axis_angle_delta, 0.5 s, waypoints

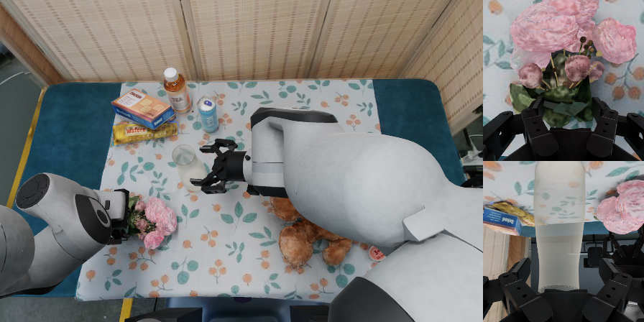R 442 116 160, 21 89 -41, -97 23 1, 85. L 314 331 58, 2 -12 -99, -100 -7 -1, 60. Camera 142 -10 880, 40 1 -92, -1 -100 -2

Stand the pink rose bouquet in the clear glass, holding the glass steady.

right position: 1.0 2.4 -2.0; rotation: -0.98 -0.03 -0.19 1.2
left position: 0.5 0.0 -2.1; rotation: 0.53 0.51 -0.68 0.6; gripper: 6.0
